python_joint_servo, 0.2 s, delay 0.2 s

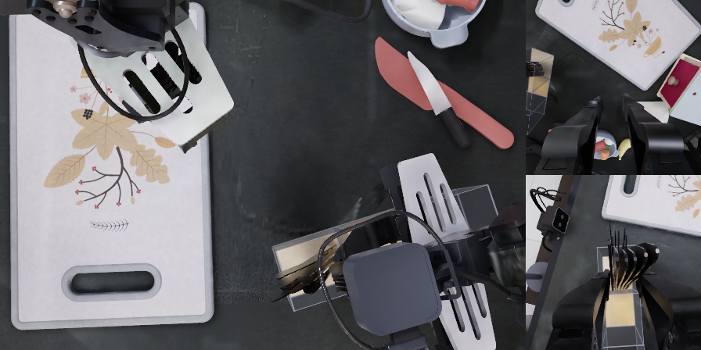R joints 26 -12 32 -9 32 16, -161 -85 192, -20 61 -77, 96 29 -2, 21. L joints -1 7 -12 2 94 -37, -12 78 252, 0 0 -100, 78 62 0, 21. Camera -116 -2 709, 7 -2 -100, 0 -100 2
right.servo_j([0.456, -0.218, 0.556, -0.154, 0.559, 0.282])
right.gripper.move(0.021)
left.servo_j([-0.023, 0.128, -0.208, 0.033, 1.649, -0.652])
left.gripper.move(0.021)

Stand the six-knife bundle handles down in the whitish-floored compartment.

right.servo_j([0.457, -0.139, 0.680, -0.240, 0.367, 0.366])
right.gripper.move(0.000)
left.gripper.move(0.020)
